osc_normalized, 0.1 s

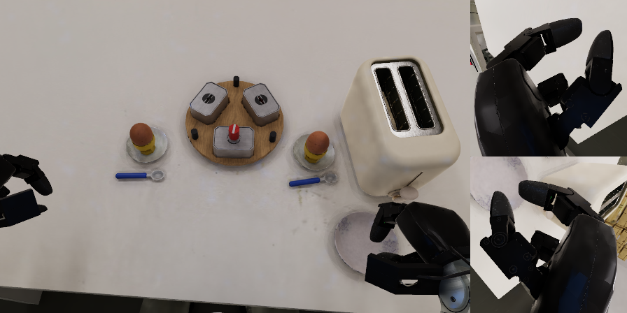R 191 -221 125, -5 26 -96, 99 16 0, 17, tips 6 73 129, 4 97 125, -40 44 61. L 234 314 126, 1 -44 -90, -100 -6 2, 17, tips -2 -74 129, -2 -96 131, -41 -42 56. Camera 50 -8 677, 45 3 -89, 6 -100 0

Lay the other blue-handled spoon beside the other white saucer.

done
